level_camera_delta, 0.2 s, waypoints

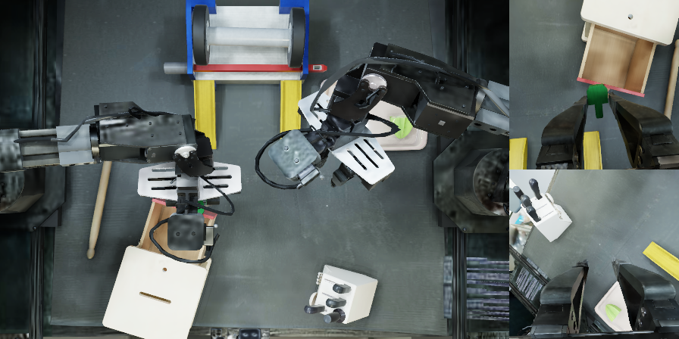R 120 626 12, -10 86 -50, -55 37 75, 27. L -92 709 -37, -5 89 -45, -100 -7 -3, 25. Camera 854, 1 100 3, 100 -1 0

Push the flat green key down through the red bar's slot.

R492496500511501499501 L514497512490497499488
